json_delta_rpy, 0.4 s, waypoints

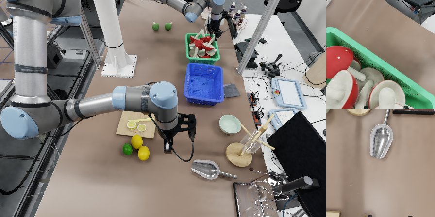R 434 -835 332, 10 -6 -99, -1 -100 5, 52. L 743 132 213, 13 10 -99, 59 -81 -1, 51. Camera 420 -1130 1011, -3 57 -82, 100 6 1

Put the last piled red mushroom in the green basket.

{"right": {"position": {"x": -0.1, "y": 0.1, "z": 0.1}}, "left": {"position": {"x": -0.2, "y": -0.9, "z": 69.6}, "rotation": {"roll": -0.1, "pitch": -0.2, "yaw": -0.1}, "grip": 0.59}}
